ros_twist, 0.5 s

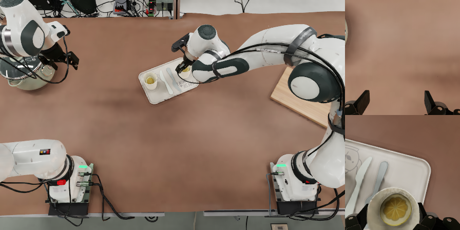R 530 -25 95, 21 20 -96, 66 -75 -1, 78. L 429 525 241, 0 0 -100, 0 -100 0, 89. Camera -120 34 1040, 37 1 -93, 0 -100 -1

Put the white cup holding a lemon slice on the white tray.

right_twist: {linear: {x: 0.000, y: -0.003, z: -0.019}, angular: {x: 0.00, y: 0.00, z: 0.00}}
right_gripper: {position: 0.089}
left_twist: {linear: {x: 0.000, y: 0.000, z: 0.000}, angular: {x: 0.00, y: 0.00, z: 0.00}}
left_gripper: {position: 0.089}
